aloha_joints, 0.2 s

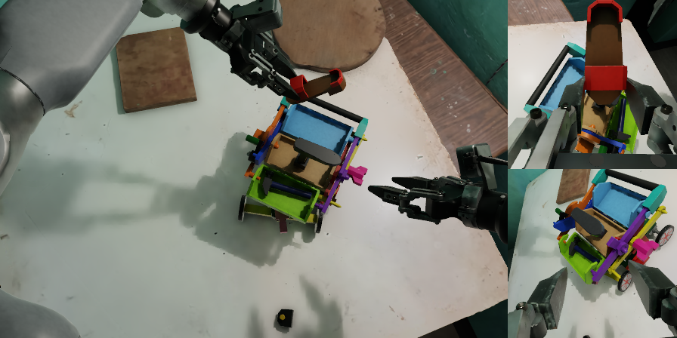R joints 18 16 -50 131 135 -31 28, 406 -44 257, 38 67 -64, 44 -74 -51, 60. L joints -52 -58 102 -60 -85 11 81, 542 101 293, -22 -73 -64, -95 1 31, 36. Camera 183 140 922, 33 2 -94, 6 -100 0
[-0.913, -1.012, 1.779, -1.039, -1.491, 0.187, 1.414, 0.41, 0.319, 0.275, -0.875, 2.291, 2.354, -0.537, 0.488, 0.68]

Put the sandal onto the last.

[-0.895, -0.934, 1.775, -1.084, -1.575, 0.257, 1.384, 0.00, 0.321, 0.275, -0.877, 2.291, 2.354, -0.537, 0.488, 0.68]
